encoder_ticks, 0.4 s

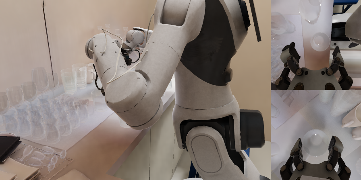R joints -54 -46 67 -89 -35 -34 62, 511 -237 107, 41 51 -75, 78 -63 -1, 93. L joints 75 -38 -66 -133 29 -42 -74, 254 121 137, 3 -53 -85, -100 0 -3, 114. Camera -185 946 509, 39 -85 -35, -91 -41 -1
1432,1526,2814,1033,1655,1660,2753,93,2902,1616,1299,533,2373,1574,1208,114

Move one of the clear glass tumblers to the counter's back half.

1440,1524,2817,1044,1657,1651,2747,63,2824,1643,1394,540,2368,1572,1231,114
